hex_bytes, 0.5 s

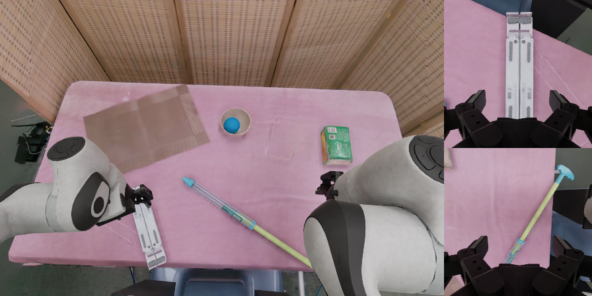R 240 571 80, -1 100 -3, -5 -4 -100, 85. L -259 741 107, 10 97 -22, -92 1 -39, 85. Camera 869, 1 92 39, 100 -1 0

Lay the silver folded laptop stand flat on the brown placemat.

8008008008008008000048D6809BFA800800800003
